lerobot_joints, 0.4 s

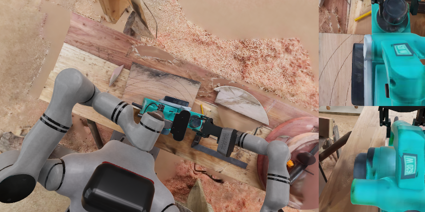R joints 26 63 -129 -68 -53 -76 70, 248 -223 128, -13 67 -74, 98 18 -1, 51. L joints -86 -108 123 88 107 98 -191, 231 -47 173, 1 -9 -100, -99 -11 0, 44. Camera 322 -4 920, -8 -4 -100, 39 -92 0
{"right_j1.pos": 26.3, "right_j2.pos": 63.4, "right_j3.pos": -128.7, "right_j4.pos": -68.5, "right_j5.pos": -52.9, "right_j6.pos": -76.1, "right_j7.pos": 70.0, "right_grip.pos": 80, "left_j1.pos": -86.1, "left_j2.pos": -107.8, "left_j3.pos": 122.5, "left_j4.pos": 87.5, "left_j5.pos": 107.2, "left_j6.pos": 98.1, "left_j7.pos": -191.2, "left_grip.pos": 69}

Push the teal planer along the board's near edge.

{"right_j1.pos": 21.8, "right_j2.pos": 60.8, "right_j3.pos": -128.6, "right_j4.pos": -79.1, "right_j5.pos": -53.9, "right_j6.pos": -66.5, "right_j7.pos": 78.4, "right_grip.pos": 80, "left_j1.pos": -82.8, "left_j2.pos": -106.6, "left_j3.pos": 123.6, "left_j4.pos": 91.0, "left_j5.pos": 108.0, "left_j6.pos": 98.0, "left_j7.pos": -191.7, "left_grip.pos": 70}
